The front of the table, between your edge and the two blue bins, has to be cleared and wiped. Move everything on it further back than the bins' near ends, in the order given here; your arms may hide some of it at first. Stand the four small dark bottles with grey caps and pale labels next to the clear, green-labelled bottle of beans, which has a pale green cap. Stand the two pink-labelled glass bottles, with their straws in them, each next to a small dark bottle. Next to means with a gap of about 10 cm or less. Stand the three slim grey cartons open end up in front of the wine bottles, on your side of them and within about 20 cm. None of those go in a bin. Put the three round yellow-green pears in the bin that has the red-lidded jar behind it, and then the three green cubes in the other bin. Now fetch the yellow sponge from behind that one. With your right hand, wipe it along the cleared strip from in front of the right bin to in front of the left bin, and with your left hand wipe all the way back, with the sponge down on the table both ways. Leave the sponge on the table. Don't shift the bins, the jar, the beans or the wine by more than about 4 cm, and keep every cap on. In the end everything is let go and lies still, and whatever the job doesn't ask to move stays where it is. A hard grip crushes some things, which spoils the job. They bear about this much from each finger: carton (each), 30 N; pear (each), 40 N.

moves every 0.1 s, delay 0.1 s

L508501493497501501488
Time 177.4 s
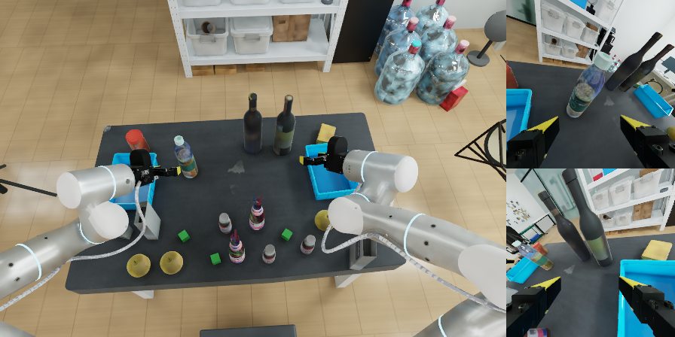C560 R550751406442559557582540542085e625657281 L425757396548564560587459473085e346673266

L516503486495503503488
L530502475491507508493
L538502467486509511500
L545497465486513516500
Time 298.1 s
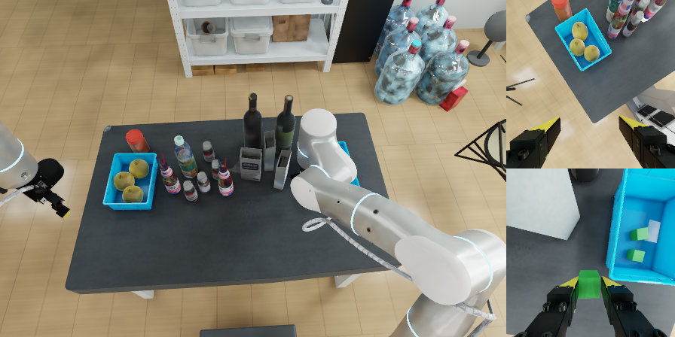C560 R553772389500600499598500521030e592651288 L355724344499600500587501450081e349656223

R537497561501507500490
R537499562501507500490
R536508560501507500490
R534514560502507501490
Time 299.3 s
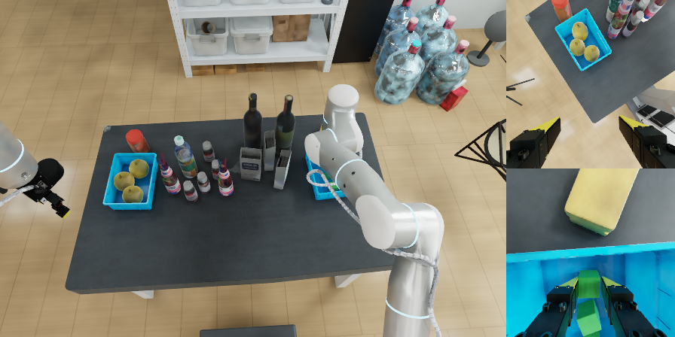C560 R578796428501600500600499506030e585680316 L355724344499600500587501450081e349656223

R495500500
R495500500
R495500500
R495500500
R496500500
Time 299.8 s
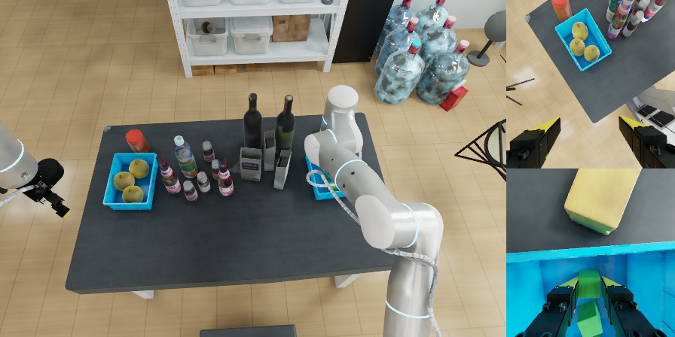C560 R577796428500600500600500506030e585681316 L355724344499600500587501450081e349656223

hold
hold
hold
R499499500500501500521
R500499500500501500521
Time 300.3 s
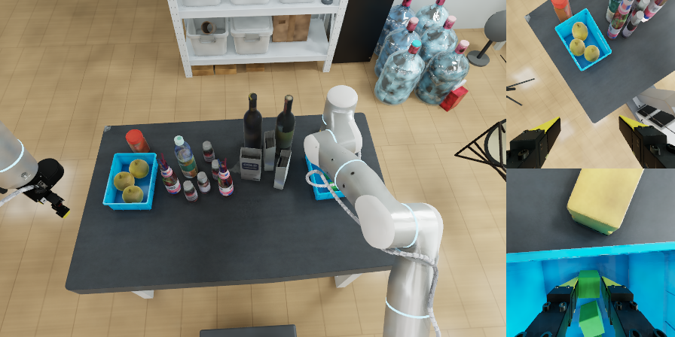C560 R576796428500600500600500505036e585680316 L355724344499600500587501450081e349656223

R500487500500500500514
R500475501
R501452506505505501500
R502436510509509502500
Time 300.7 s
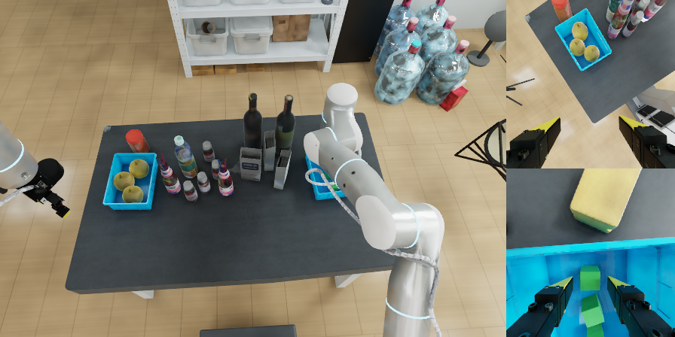C560 R576791428500600500600500504049e585678314 L355724344499600500587501450081e349656223

R505437516511510502500
R507446521511511501500
R510470530511511500535
R510485540511511500535
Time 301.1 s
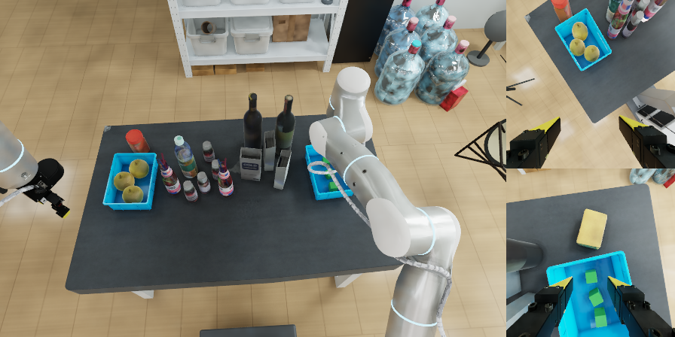C560 R576768437498598517599504488063e586672310 L355724344499600500587501450081e349656223

R512509546511512499521
R513526552511512498500
R513534542507510497500
R512531536506507497500
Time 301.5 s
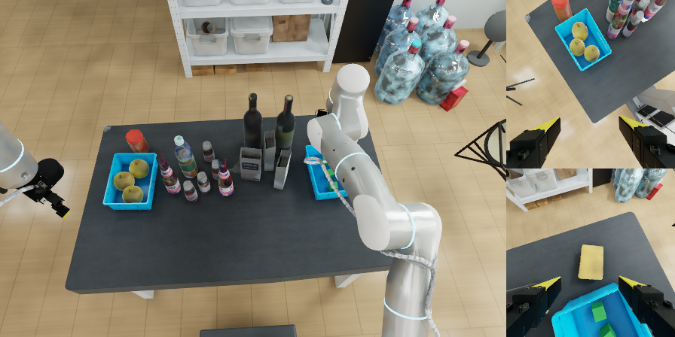C560 R578774456502595531596507473084e581681316 L355724344499600500587501450081e349656223

R508516521504504498500
R506506507
R505499502
R505497502
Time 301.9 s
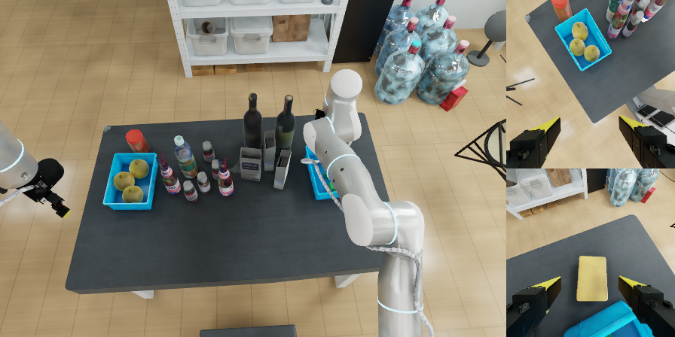C560 R578778461504594534595506470084e579688320 L355724344499600500587501450081e349656223

R505498501
R504499500
R502500499
R502500500
